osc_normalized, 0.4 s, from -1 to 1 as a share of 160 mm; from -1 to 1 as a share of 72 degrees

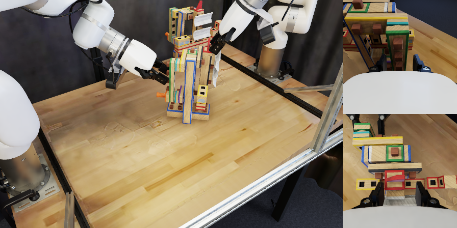R -62 -116 279, 36 35 -87, 70 -71 1, 48. L -9 44 196, -61 -61 -51, -70 71 -1, 49. Camera -679 499 700, 63 -45 -64, -58 -82 0

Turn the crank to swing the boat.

[-0.044, -0.377, 0.387, 0.004, 0.002, 0.001, -0.10, 0.217, 0.146, -0.172, 0.195, 0.157, -0.008, -0.12]
